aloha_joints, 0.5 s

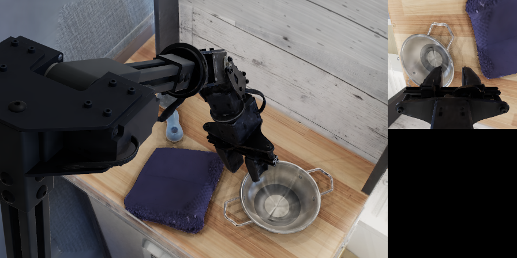R joints 9 21 23 -26 51 27, 310 -14 44, 1 -38 -93, 3 93 -38, 26. Camera 10 -149 621, 44 32 -84, 58 -81 0
[0.155, 0.359, 0.403, -0.456, 0.898, 0.464, 0.51]

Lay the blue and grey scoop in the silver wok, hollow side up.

[0.258, 0.299, 0.341, -0.250, 0.941, 0.096, 0.69]
